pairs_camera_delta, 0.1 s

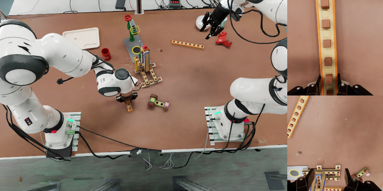R 356 -360 940, -32 51 80, 35 84 -41, 63. L -105 39 1087, 0 39 92, 97 -21 8, 32. Camera 1030, -1 -39 -92

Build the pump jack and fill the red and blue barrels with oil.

R: position x=+0 y=-1 z=+0 rotation rx=-0.1 ry=-1.3 rz=-0.5 grip=-1 | L: position x=+1 y=-1 z=-4 rotation rx=+0.0 ry=+0.0 rz=-0.1 grip=-32
